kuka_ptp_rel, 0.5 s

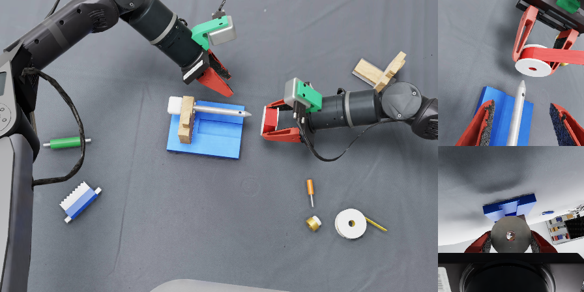R joints 14 151 -98 42 -38 -63, 453 -32 71, -7 88 -47, -97 6 25, 54. L joints -25 167 -132 -44 73 46, 501 60 123, -32 -71 -62, -80 -15 58, 46. Camera 206 41 921, 22 2 -97, 9 -100 0

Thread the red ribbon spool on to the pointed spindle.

R: PTP_REL {A1 -0.19, A2 0.38, A3 -0.78, A4 1.03, A5 0.69, A6 -3.01}
R: GRIP(12.8)
L: GRIP(46.0)
